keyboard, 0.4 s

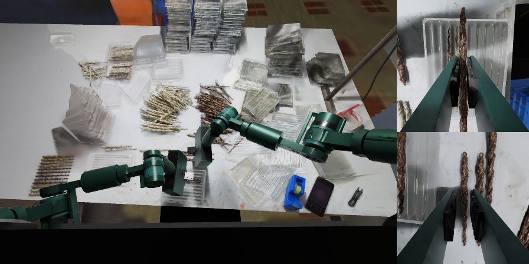R -20 825 294, -27 96 0, -2 0 100, 16. L -57 807 180, 28 96 -3, -9 0 -100, 9. Base. Camera 874, -1 89 46, 100 1 0

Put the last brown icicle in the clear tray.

R> a2 f7 w1 x1 L> a1 f2 x9
